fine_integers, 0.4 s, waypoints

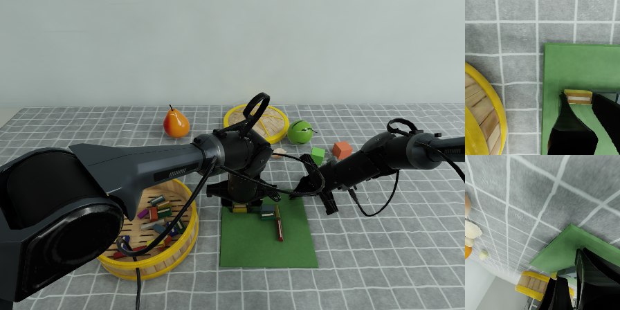R 381 -130 19, 10 60 -79, -89 -30 -34, 0. L 347 3 30, 17 1 -98, 0 -100 -1, 35. Camera 4 27 507, 73 -1 -68, -1 -100 0
38144,-13025,1929,-21190,13641,3421,0,34718,337,3015,-31185,84,-2743,3500

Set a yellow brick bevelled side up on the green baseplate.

38139,-13027,1929,-21200,13641,3427,0,34662,293,3023,-31102,108,-2726,4580
